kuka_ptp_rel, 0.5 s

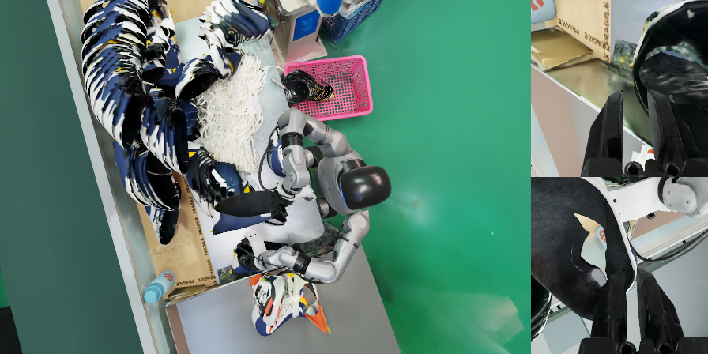R joints -119 -60 62 -10 8 -12 71, 268 16 336, 55 48 -68, -12 86 50, 8. L joints -103 58 -102 6 -31 44 -33, 416 177 135, 63 5 -77, -77 -9 -63, 18. Camera 263 -59 1322, -1 -4 -100, -96 28 0

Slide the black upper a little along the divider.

R: GRIP(0.0)
L: PTP_REL {A1 -3.08, A2 13.75, A3 6.45, A4 2.26, A5 -8.96, A6 -4.72, A7 -7.95}
L: GRIP(43.6)
